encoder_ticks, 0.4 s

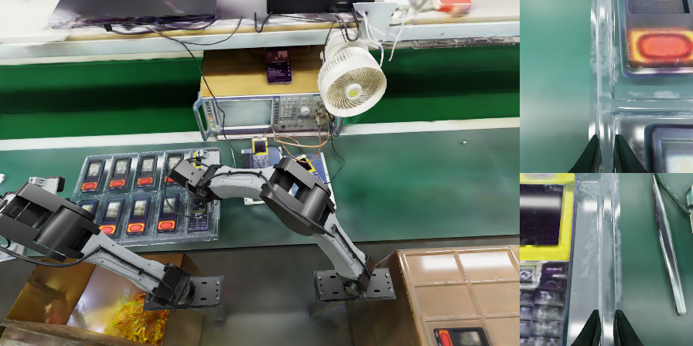R joints 60 128 91 -30 34 49, 335 151 43, 65 0 -76, 4 -100 4, 10. L joints 66 119 80 -35 33 59, 259 592 45, 59 0 -80, 4 -100 3, 10. Camera -129 16 842, 51 -1 -86, -4 -100 -2
2727,3500,3083,1705,2434,2605,10,2803,3401,2960,1649,2422,2715,10

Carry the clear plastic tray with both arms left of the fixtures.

2734,3530,3099,1748,2475,2616,0,2810,3458,2976,1743,2507,2719,0
